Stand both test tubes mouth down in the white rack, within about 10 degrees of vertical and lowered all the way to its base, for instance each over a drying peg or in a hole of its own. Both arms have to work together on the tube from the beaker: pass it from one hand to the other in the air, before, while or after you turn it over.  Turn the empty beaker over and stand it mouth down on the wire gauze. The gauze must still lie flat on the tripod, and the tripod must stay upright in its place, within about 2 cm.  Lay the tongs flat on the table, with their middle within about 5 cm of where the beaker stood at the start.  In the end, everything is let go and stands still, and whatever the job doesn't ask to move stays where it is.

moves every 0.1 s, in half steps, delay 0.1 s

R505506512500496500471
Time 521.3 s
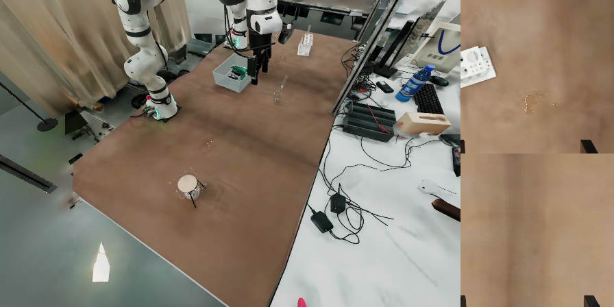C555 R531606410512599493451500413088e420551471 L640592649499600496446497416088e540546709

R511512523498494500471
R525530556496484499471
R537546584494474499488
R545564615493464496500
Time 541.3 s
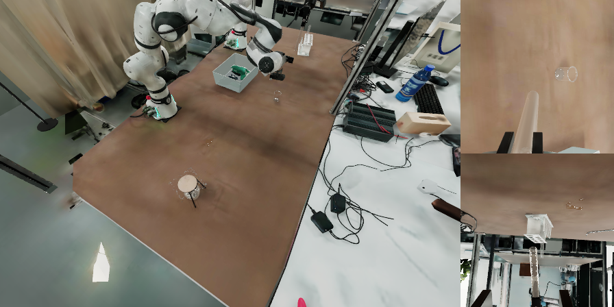C555 R582640523543536583410507544055e445567466 L626632611476575438460435435019e542547707

R497496503 L546514687544488488490
R497496503 L546514687546488489490
R497496503 L546514687546486491490
R497496503 L548512687546484491490
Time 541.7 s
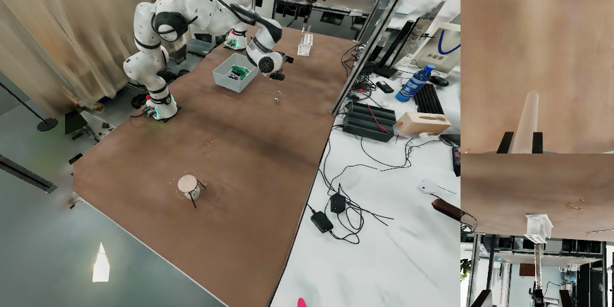C555 R582640523543536583410507544055e445567466 L638636637486588455460454421019e540546711

R497496503 L550510686548482491490
L553508684548482491490
L553506682548480491490
L555506681547480493490
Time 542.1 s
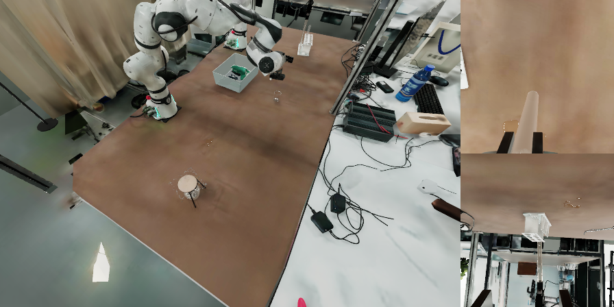C555 R581639524542536583410506543055e445567466 L648639663495597476464476410019e540546713

L551512659541482494490
L546520637536484497490
L530532594527488499490
L520542561519490499490
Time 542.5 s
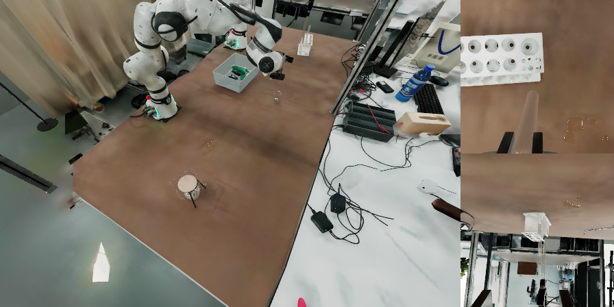C555 R581639524542536583410506543055e445567466 L655641684500600493470494405019e541546714

L512538534513494499490
L504530526510496501490
L500518525508496500490
L496508524508496500490
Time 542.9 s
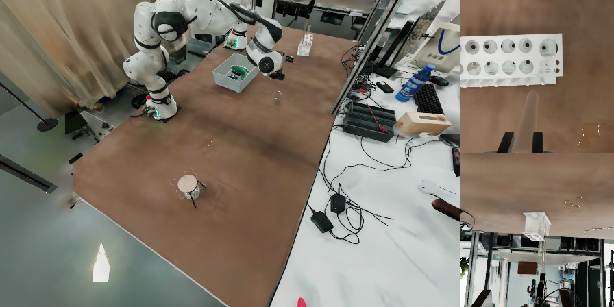C555 R581639524542535583410506543055e445567466 L658646687499600497471497404019e545547713

L496502524507496498490
L496500524507496498490
L496500526507496498490
L494500525506496500490
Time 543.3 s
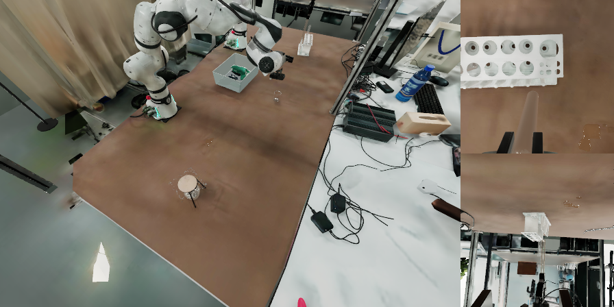C555 R581639524542536583410506543055e445567466 L658646687500600497471497404019e545547713

L494500525506496500490
L494500525506496500490
L494500525506496500490
L494500525506496500490
L492500523506496500490
L492500516
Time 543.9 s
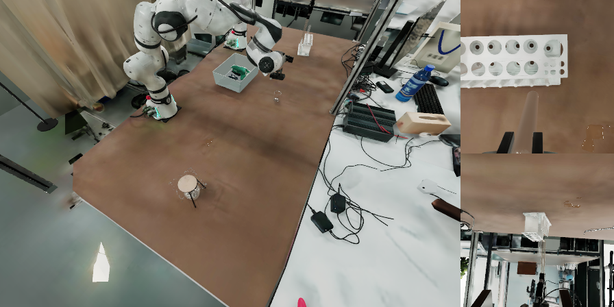C555 R581639524542536583410507543055e445567466 L658646689500600499472499404019e545547713

L490500508
L491498504
L491498504
L491496504
L491496504
L491496502
L491496502
L491496502
L491496502
L491496502
L491496502
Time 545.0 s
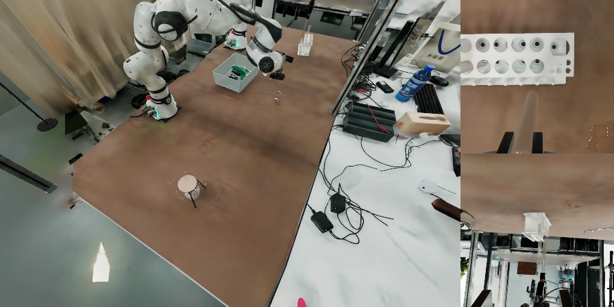C555 R581639524542536583410507543055e445567466 L658647690500600500473500404019e545547713

L491496502
L492496500
L494496500
L496498499
